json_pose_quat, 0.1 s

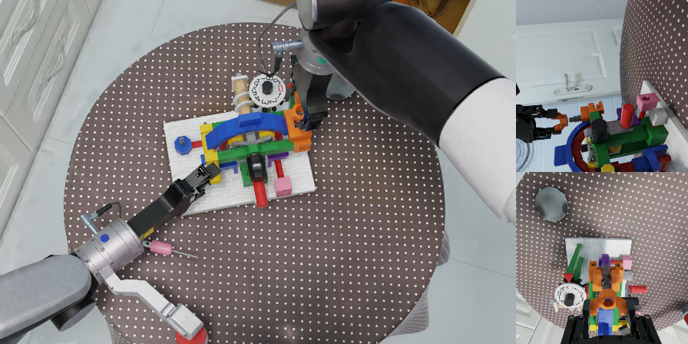R 513 -41 209, -3 9 -100, -96 -28 0, 43. L 435 82 122, 70 -70 -13, -3 15 -99, 16. Camera 123 -6 1075, 32 2 -95, 6 -100 0
{"right": {"position": [0.513, -0.041, 0.209], "rotation": [0.025, -0.800, 0.598, 0.038], "gripper": 0.043}, "left": {"position": [0.435, 0.082, 0.122], "rotation": [0.278, -0.258, 0.707, -0.597], "gripper": 0.016}}

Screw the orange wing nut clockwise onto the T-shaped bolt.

{"right": {"position": [0.513, -0.040, 0.204], "rotation": [0.025, -0.801, 0.597, 0.037], "gripper": 0.000}, "left": {"position": [0.434, 0.080, 0.122], "rotation": [0.277, -0.258, 0.707, -0.597], "gripper": 0.000}}
